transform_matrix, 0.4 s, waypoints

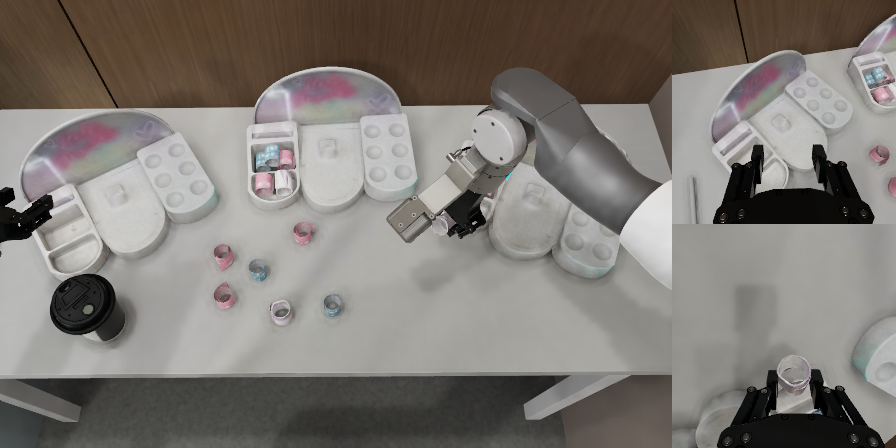R 515 -187 85, 6 13 -99, 78 61 13, 29. L 479 368 230, 81 -17 -56, -21 -98 -1, 46. Camera 122 -23 833, 46 0 -89, -1 -100 -1
right matrix: -0.623 0.780 0.063 0.515 0.780 0.612 0.128 -0.187 0.061 0.129 -0.990 0.085; gripper: 0.029
left matrix: 0.545 -0.214 0.810 0.479 -0.124 -0.977 -0.174 0.368 0.829 -0.006 -0.559 0.230; gripper: 0.046

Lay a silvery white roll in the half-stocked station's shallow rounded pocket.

right matrix: -0.786 0.520 0.335 0.544 0.446 0.852 -0.276 -0.228 -0.429 -0.067 -0.901 0.081; gripper: 0.016
left matrix: 0.545 -0.214 0.811 0.479 -0.125 -0.977 -0.174 0.368 0.829 -0.006 -0.559 0.229; gripper: 0.045
